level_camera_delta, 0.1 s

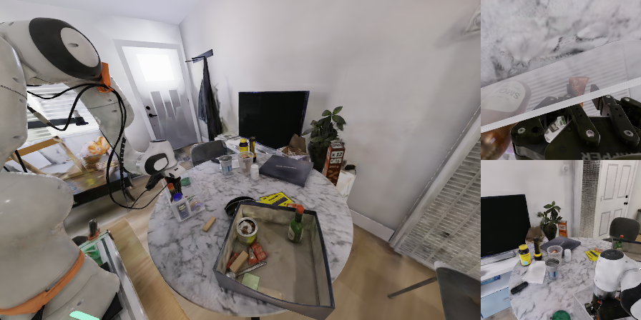R -391 543 621, 0 100 1, -26 -1 97, 33. Camera 567, -4 47 88, 100 8 0

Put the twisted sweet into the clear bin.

R500435497499500500501
